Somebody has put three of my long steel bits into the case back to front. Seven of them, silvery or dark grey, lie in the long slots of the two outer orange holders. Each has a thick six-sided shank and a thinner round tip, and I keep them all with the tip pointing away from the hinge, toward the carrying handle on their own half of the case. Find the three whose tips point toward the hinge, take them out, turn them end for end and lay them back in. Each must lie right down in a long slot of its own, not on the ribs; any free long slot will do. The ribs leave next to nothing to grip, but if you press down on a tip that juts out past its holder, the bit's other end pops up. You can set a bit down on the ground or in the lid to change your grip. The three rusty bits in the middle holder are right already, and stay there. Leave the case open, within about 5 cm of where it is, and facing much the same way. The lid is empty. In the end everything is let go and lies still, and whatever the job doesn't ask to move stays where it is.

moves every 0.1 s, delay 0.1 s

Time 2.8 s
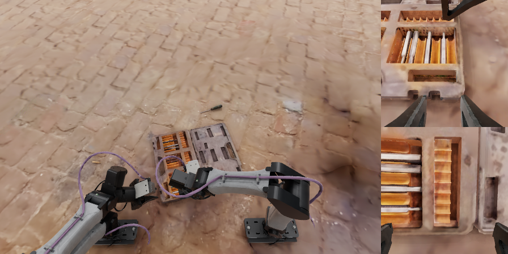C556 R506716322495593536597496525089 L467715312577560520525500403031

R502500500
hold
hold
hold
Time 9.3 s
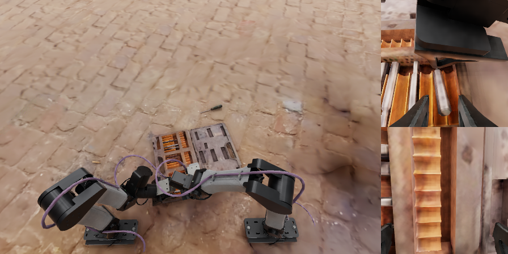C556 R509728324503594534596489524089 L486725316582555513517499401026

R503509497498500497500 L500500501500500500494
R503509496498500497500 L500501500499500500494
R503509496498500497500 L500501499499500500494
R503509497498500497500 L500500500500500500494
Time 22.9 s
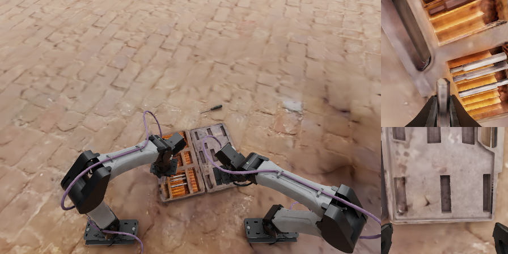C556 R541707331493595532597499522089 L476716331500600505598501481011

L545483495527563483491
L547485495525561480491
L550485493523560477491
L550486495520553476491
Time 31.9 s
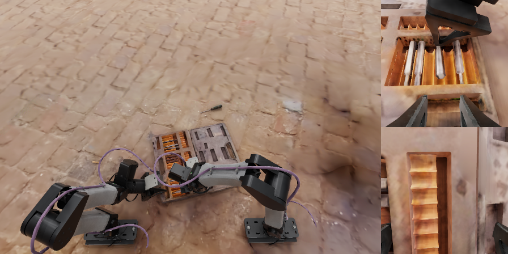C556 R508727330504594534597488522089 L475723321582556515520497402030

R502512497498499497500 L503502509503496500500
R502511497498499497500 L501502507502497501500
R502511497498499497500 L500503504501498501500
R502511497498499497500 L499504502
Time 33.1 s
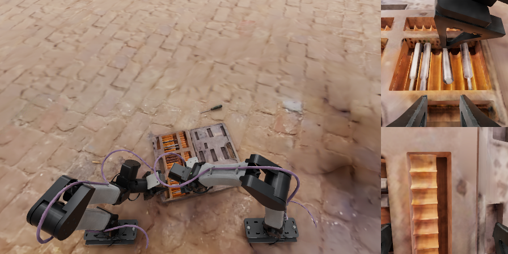C556 R508727330504594534597488522089 L476724323581555518523499403030

R502511497498499497500
R502511497498499497500 L502501500500498500500
R502511497498499497500 L504501499500496500500
R502511497498499497500 L507502499500494500500
R502511497498499497500 L509501502501492500500
R502511497498499497500 L511500507501492500500
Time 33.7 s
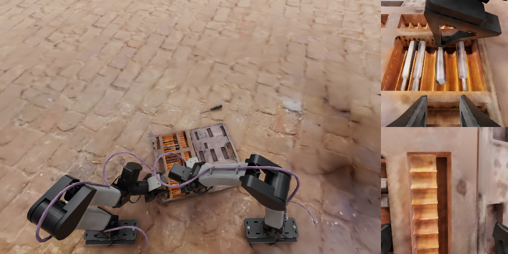C556 R508727330504594534597488522089 L477725321580556520525498403030

R502511497498499497500 L512500509501493500500
R502511497498499497500 L512501509500495500500
R502511497498499497500 L512502510500495500500
R502511497498499497500 L510502509499496500500
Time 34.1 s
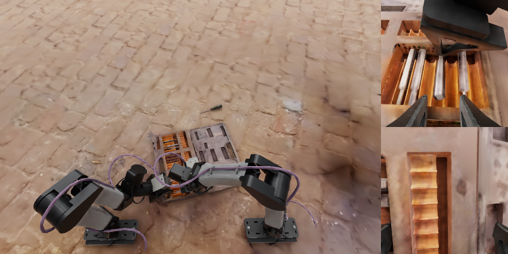C556 R508727330504594534597488522089 L481725322580555523528500404030

R502511497498499497500 L508502508499497501500
R502511497498499497500 L504501507499497501500
R502511497498499497500 L502501505
R502511497498499497500 L501501504500498501495
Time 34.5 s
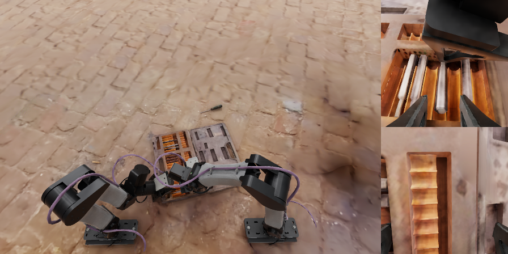C556 R508727330504594534597488522089 L484725323580555524530499405030

R502511497498499497500 L501500504500499501495
R502511497498499497500 L501500504500499501494
R502511497498499497500 L501500502499499500494
R502511497498499497500 L501500502499500500494
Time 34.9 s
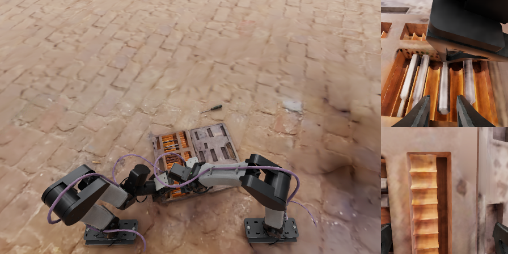C556 R508727330504594534597488522089 L483726324579555526531499405023

R502511497498499497500 L501500501500500500494
R502511497498499497500 L501500501500500500494
R502511497498499497500 L500500500500500500494
R502511497498499497500 L500500500500500500495
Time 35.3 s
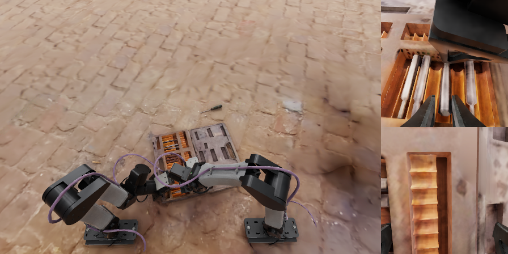C556 R508727330504594534597488522089 L484726324579556525531499405014

R502511497498499497500 L500500501500500500495
R502511497498499497500 L499500502500500500495
R502511497498499497500 L499500502500500500495
R502511497498499497500 L500500501500500500495
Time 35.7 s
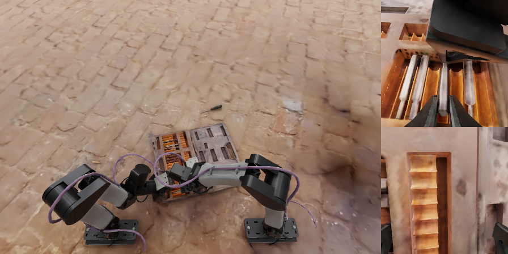C556 R508727330504594534597488522089 L484726324579556525531499405011

R501508497498499498500 L499499500500500500507
R500505498499499499500 L497498499
R498500499499499500500 L493493498
R496495499500499502500 L489488497
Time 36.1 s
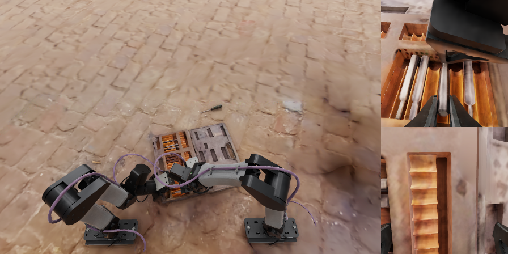C556 R508727330504594534597488522089 L484726323579556524531498405011

R495487499501499503500 L483480496
R494479499501499504500 L481474494
R493467499502500506500 L476475495
R492456499503500507500 L474481493498504502500
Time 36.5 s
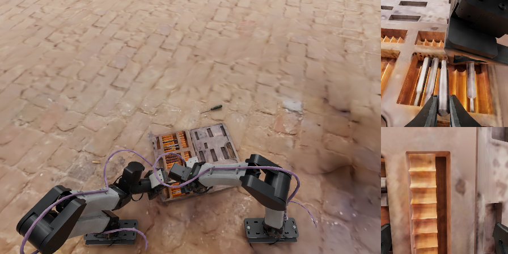C556 R508727330504594534597487522089 L479718325579554529534501406011

R495454510502500508500 L467492507496507503500
R499460520502499507500 L463498518496511503500
R509471537500498504500 L460500528497514501500
R516478550499497503500 L462500528499517499500
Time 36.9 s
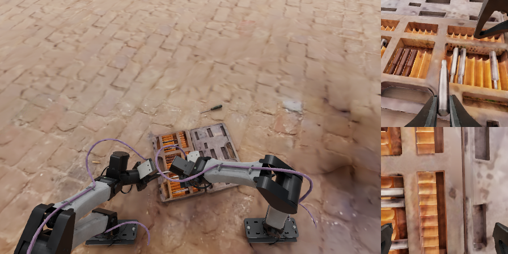C556 R508717334500593537598492519089 L465714334575558531538499408011

R516480555498495503500 L465494528502519497500
R512482553498493504500 L466491528504519496500
R509484553498490504500 L466491528503517495500
R509488554497490503500 L466492527501516495500
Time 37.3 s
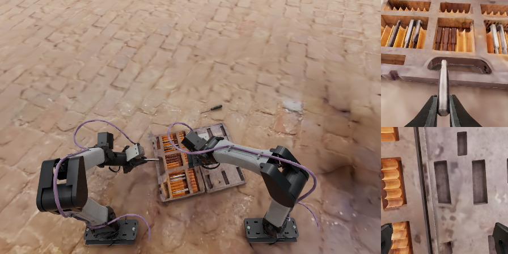C556 R517712353500593536599494515089 L449715351575561523530500404011

R511490556496490503500 L471497522499514494500
R511489557497490504500 L475501518499512494500
R511489554497490504500 L489513502497509494500
R510489551497490503500 L498523492497506494500
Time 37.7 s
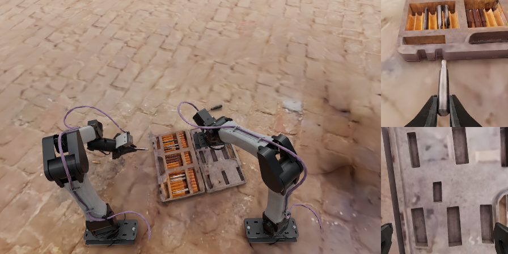C556 R524710373498594534599496516089 L436718365577562517519503402011

R505491540497490503500 L505526486496504494500
R502492531497491503500 L505526488497502495500
R498494514497491503500 L504523490499501495500
R494495505498492503500 L502521492500501496500
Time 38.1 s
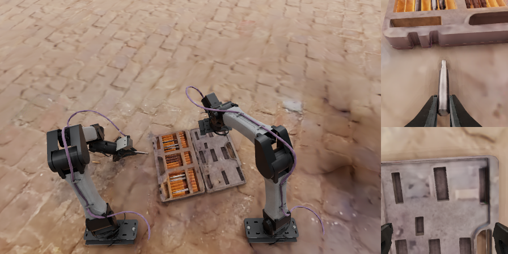C556 R528708388496594533598497519089 L436726364579560512516500401011

R492496499499494503500 L501519493500501497500
R491495499499495503500 L500520492
R491495500500495503500 L501517491
R491495500500495503500 L501514491
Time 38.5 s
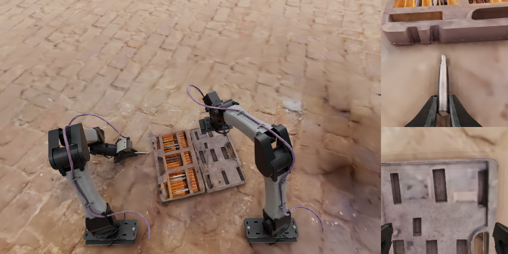C556 R529709388496595531598498521089 L436729364581557514517501401011

R492495501501496502500 L501512490498502501528
R494495502 L501511490497502501528
R497497502 L502508489497501500517
R499498501 L503504490497501499500
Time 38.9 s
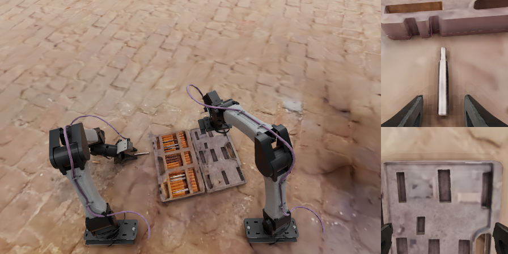C556 R527708388493595531597499524089 L435732364580559514516502401038

L503502491497501498500
L502501493
L503501493497500499500
L502501494497500499500
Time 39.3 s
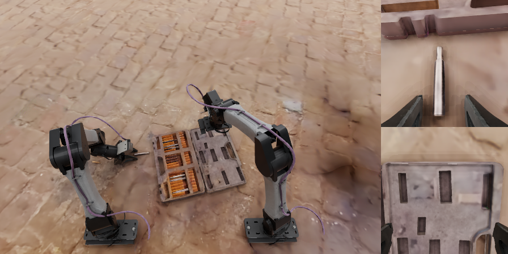C556 R527707388493595531597499525089 L435732363580558513515502401038

L502501495497500499500
L500501497
hold
hold
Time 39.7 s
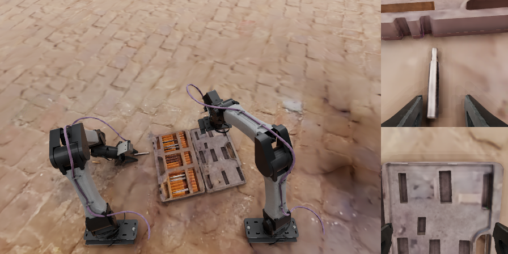C556 R527707388493595531597499525089 L436732362581557512515500401038

hold
L499495502501500501500
L498489505503500502500
L497479509506497503500
L496469513509494505500
L497465515505479510500
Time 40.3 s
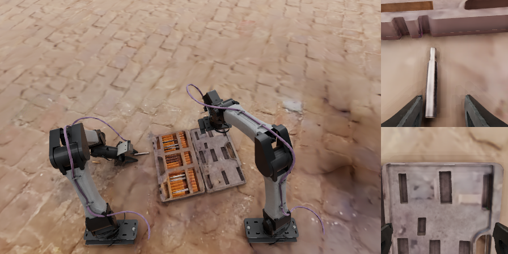C556 R527707389492595531597500525089 L436731361580558512515499401039

L497465520501464514500
L497470523494447517500
L496475531490435519500
L492479536486426518500
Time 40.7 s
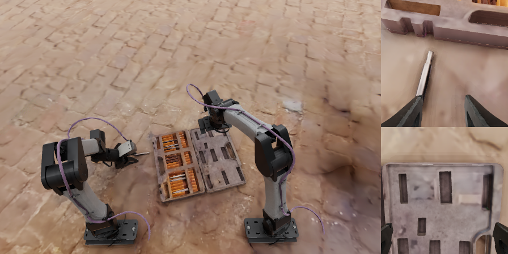C556 R527707389492595531597500525089 L438725357564572527543496410039

L489480536484418517500
L488481534483414515500
L487481530483411514500
L486479528482411510500
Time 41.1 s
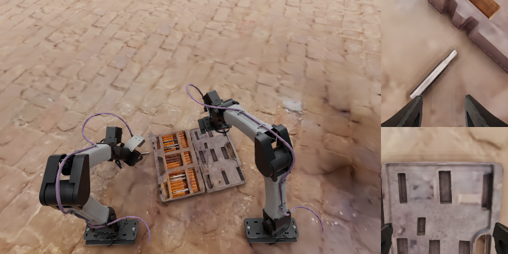C556 R527708388493595531597499525089 L439726360528590533586492449039

L486480526482412506500
L487487517479412498500
L489492507478413492500
L493493502481415488500
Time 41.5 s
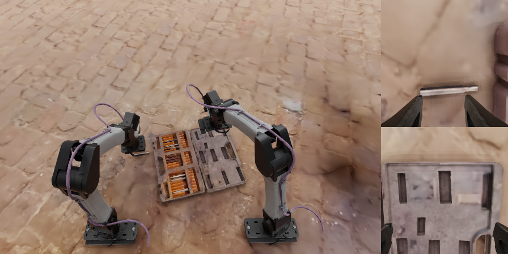C556 R527708388493595531597499525089 L438723367500598520597495524039

L497493500485416486500
L499494501493419487500
L502495503499422489500
L505496507504432492500
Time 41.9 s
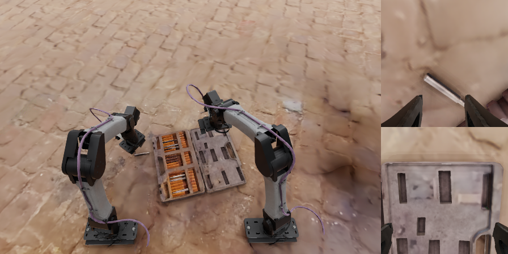C556 R527708388493595531597499525089 L437724366500600502551498586039

L505499510506440494500
L504500511507453496500
L504499514509464497500
L504496516509476498500
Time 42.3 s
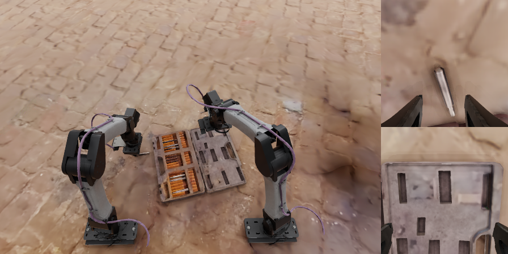C556 R527708388493595531597499525089 L437726364502600501500499600039

L503494516509485499500
L502492516508492499500
L502492515508495499500
L502492514507497500500
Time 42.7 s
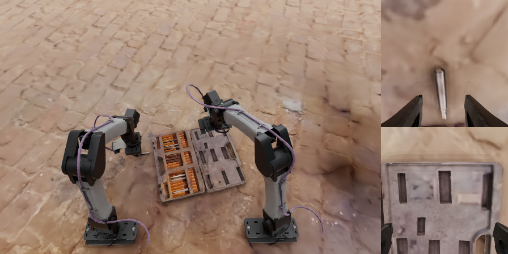C556 R527708388493595531597499525089 L437727365502600502486498599039

L502492514507497500500
L502492512507498500500
L502493510506499500500
L501493507504500500500
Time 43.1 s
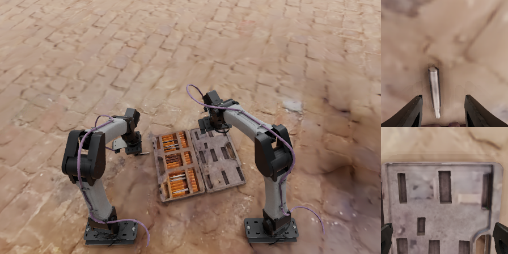C556 R527708388493595531597499525089 L437727367502600505483495598039

L501493504
L500494502
L500495502
L500497501
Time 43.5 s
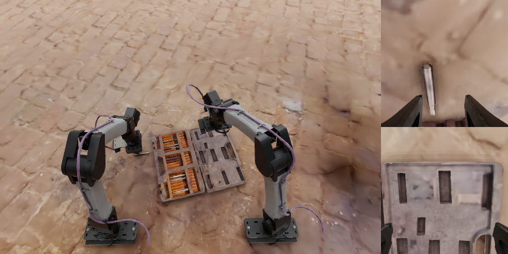C556 R527708388493595531597499525089 L437726368502600508483492598039

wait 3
L501501499499500499500
L501503498498499499500
L502508495496498498493
L504513492494497498493
L504518489492497498495
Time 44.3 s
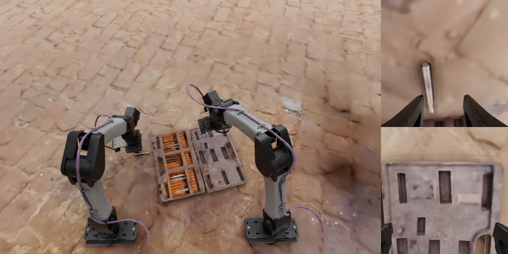C556 R527708388493595531597499525089 L437725368502600509482492598034

L504523487490497498500
L503527485489498498500
L502528485488499499500
L501525486489499499500
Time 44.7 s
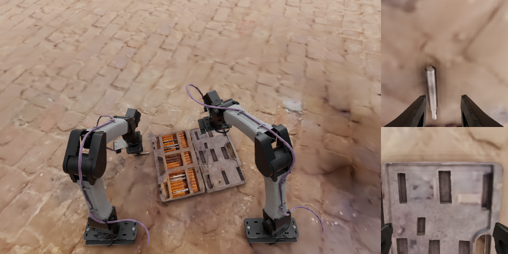C556 R527708388493595531597499525089 L438728367502600505480496598032

L501523486490499499500
L501518488492499499500
L501515489493499499500
L501514490493499499500
